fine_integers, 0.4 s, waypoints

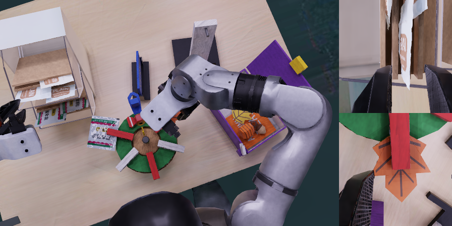R 255 -90 156, -3 25 -97, 91 40 8, 47. L 334 182 240, 62 -48 -62, -67 9 -74, 20. Camera 93 -26 968, 19 -7 -98, -34 -94 0
25525,-8953,15609,-16082,-24977,-2895,4663,33351,18213,24037,-15488,21188,-12206,1969

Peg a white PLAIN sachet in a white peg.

26405,-10088,15837,-15451,-25898,-2402,5032,33741,18814,24711,-15426,20896,-12118,2002
